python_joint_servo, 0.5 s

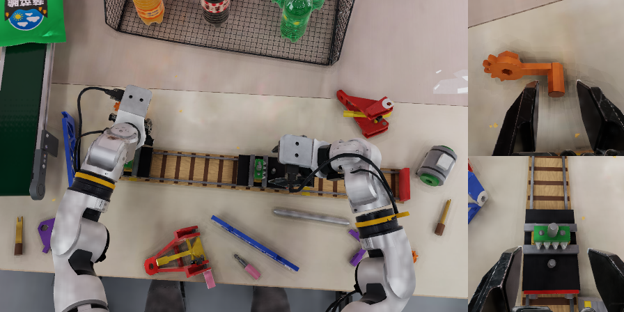R joints -51 -48 30 21 17 15 79, 329 -101 86, 4 71 -71, 100 -5 0, 54. L joints -65 35 -38 42 -51 57 6, 434 181 22, 57 1 -82, -21 -96 -16, 29. Camera 139 -29 850, 26 1 -97, 3 -100 0
right.servo_j([-0.887, -0.846, 0.522, 0.361, 0.289, 0.260, 1.383])
right.gripper.move(0.054)
left.servo_j([-1.134, 0.609, -0.658, 0.734, -0.888, 1.001, 0.100])
left.gripper.move(0.029)

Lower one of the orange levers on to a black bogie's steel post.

left.servo_j([-1.147, 0.596, -0.676, 0.780, -0.868, 0.983, 0.078])
left.gripper.move(0.000)
